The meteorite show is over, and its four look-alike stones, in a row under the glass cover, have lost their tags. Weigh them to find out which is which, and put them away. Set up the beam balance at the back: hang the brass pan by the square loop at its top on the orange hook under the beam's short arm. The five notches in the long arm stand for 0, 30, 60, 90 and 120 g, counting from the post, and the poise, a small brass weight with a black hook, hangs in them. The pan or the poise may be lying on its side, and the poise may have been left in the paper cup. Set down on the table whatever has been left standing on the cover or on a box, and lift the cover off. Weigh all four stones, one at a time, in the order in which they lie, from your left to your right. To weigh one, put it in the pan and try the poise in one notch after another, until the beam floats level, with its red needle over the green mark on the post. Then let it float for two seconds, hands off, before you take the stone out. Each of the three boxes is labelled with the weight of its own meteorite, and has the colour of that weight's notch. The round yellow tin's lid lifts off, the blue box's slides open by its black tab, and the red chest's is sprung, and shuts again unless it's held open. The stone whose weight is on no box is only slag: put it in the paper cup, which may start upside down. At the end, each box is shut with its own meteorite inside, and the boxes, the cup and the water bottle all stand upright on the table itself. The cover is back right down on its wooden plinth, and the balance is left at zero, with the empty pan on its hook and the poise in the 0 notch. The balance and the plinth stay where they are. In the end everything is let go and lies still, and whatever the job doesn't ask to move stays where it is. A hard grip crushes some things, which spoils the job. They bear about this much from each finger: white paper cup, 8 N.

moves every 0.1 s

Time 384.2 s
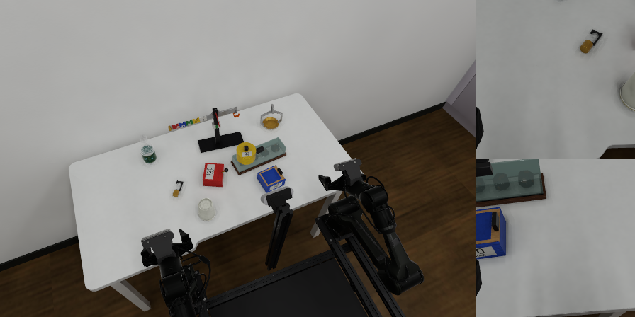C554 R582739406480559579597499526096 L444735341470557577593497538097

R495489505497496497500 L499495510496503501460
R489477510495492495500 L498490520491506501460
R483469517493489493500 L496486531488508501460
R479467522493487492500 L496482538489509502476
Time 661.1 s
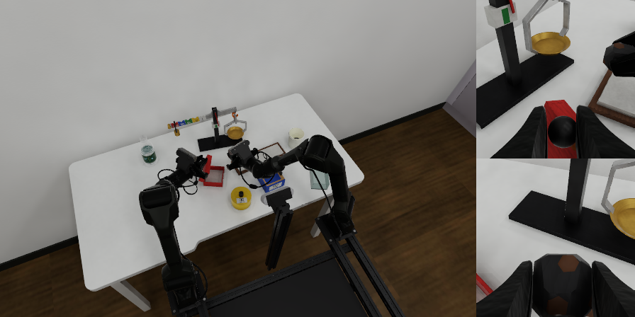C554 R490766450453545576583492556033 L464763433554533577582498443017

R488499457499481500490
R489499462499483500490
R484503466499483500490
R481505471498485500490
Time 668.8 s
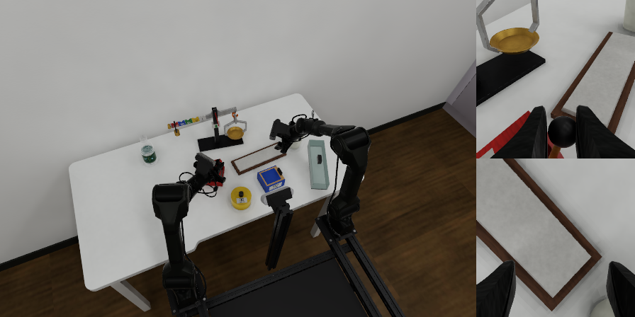C554 R542771466467585541531469590054 L481770433554533578582499443017

R532492499497495494500 L511512497
R532492496496494494500 L509511497
R535491493495494494500 L509512498
R539490491494493494500 L509513498
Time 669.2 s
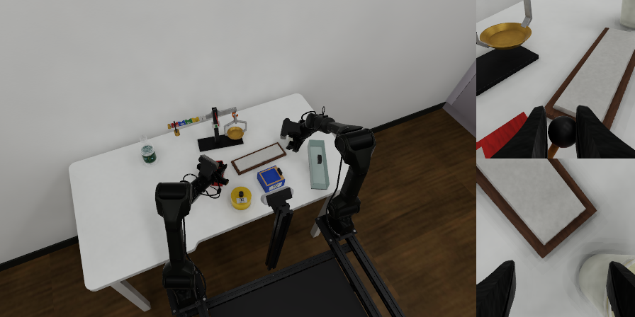C554 R554770465472589535525472593054 L484773432554533577582499443017

R531491493496494495500 L507511498
R531491490496494496500 L506511498
R533491487495494496500 L506512498
R538491483493493495500 L506513498
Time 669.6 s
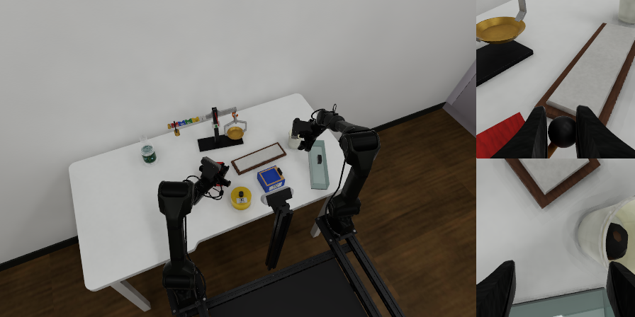C554 R566769462475592529520476595054 L486776432554533577582499443017

R530492485494494496500 L505511498
R529492483493494497500 L503507498
R531492480492494497500 L501505498
R535492476491493497500 L501503498
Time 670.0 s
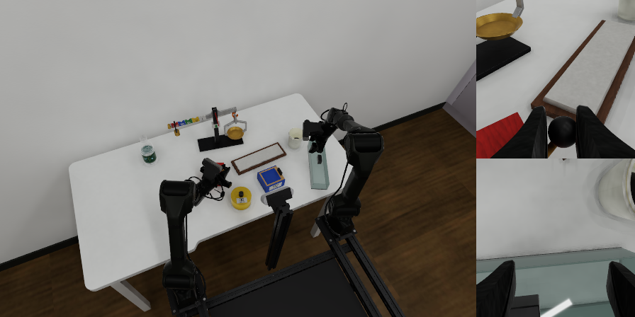C554 R577769457477595520515483597054 L487778432554533578582499443017

R527493480493494498500 L501503498
R522494479493494499500 L501503498500500500519
R518496479493495499500 L501503498500500500519
R516497479493495500500 L501503498500500500512
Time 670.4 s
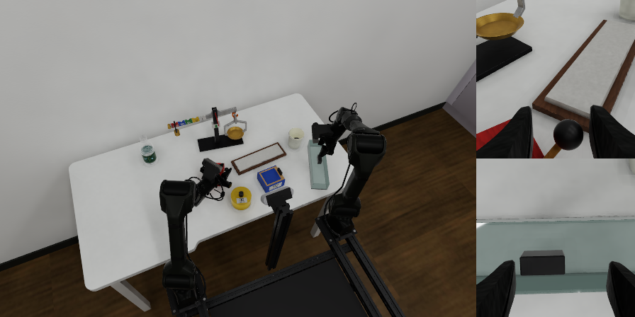C554 R585768451478597512510490599054 L486778432554532578583499444034

R509497484495496500500 L501502498
R503497488497497500500 L501501498
R499496492 L501501498
R499496493
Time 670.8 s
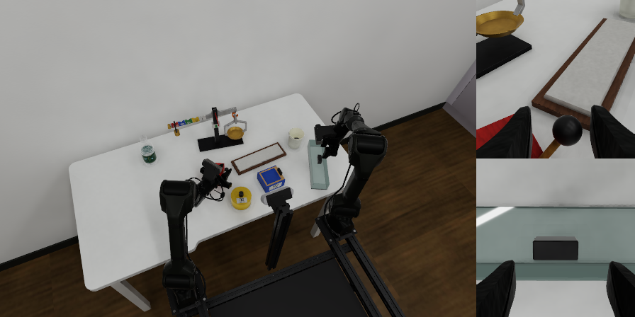C554 R587768449478597510508492599054 L486778432554533578583499444035

R498497494 L498498495
R498497494 L495497491
R499498495 L493496490
R499498497 L493492492
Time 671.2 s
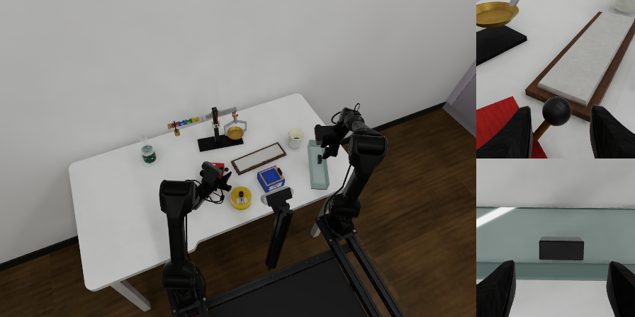C554 R586768448478597508507493599054 L486780429554534577582498443035

R499499498 L493490494
L493489495
L493490494
L493491494
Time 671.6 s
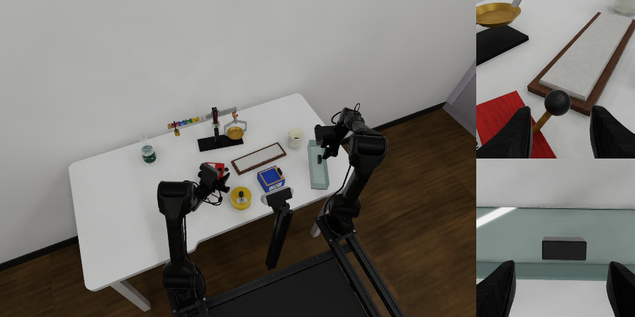C554 R586767447478597508507493600054 L484778426554534577582498443035

L494491496
L496492498
L497492500
L498493501
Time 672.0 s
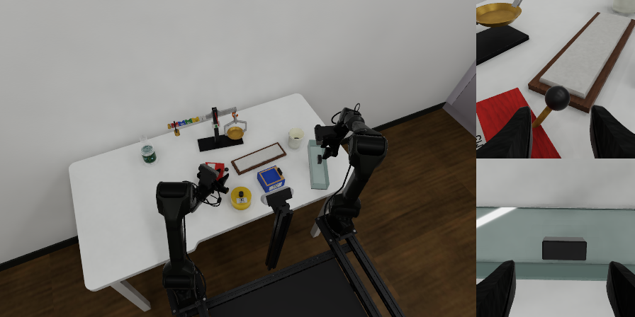C554 R586767447478597508507493600054 L484778425554534577582498443035

L498493501
L498493501
L498495501
L499497500
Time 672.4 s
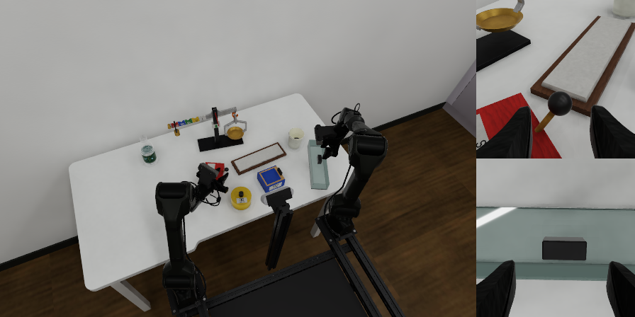C554 R586767447478597508507493600054 L483777426554533578582499443035

hold
hold
hold
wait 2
R499512502 L487495506501495501505
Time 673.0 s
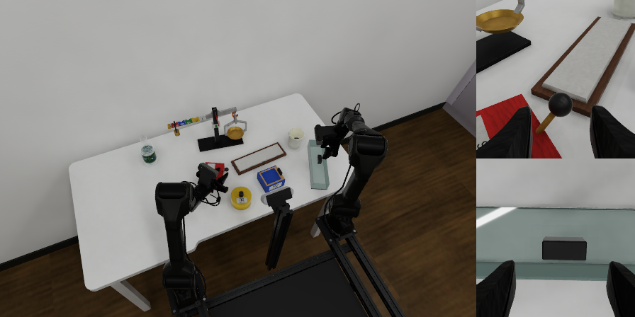C554 R586768447478597508507493600054 L483776426554532578582499443036

R498525503 L475490513502490502505
R498529505 L465487520503485503500
R497529506 L460488525502482503500
R496524505 L463490526502483503500
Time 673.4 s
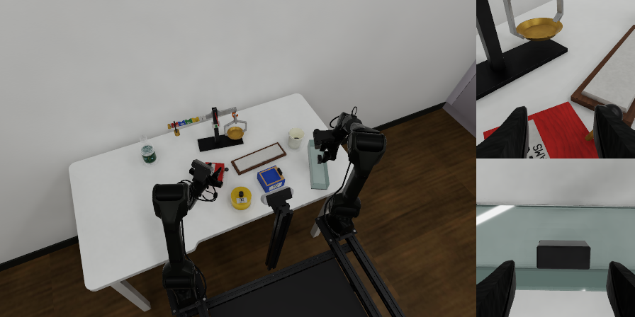C554 R587775448479597508507493600054 L474773431542531585589503455039

R495520504 L462490528502482503500
R495518503 L461489529502481503500
R495516503 L464490527502482502500
R496512502 L463490527501482501500
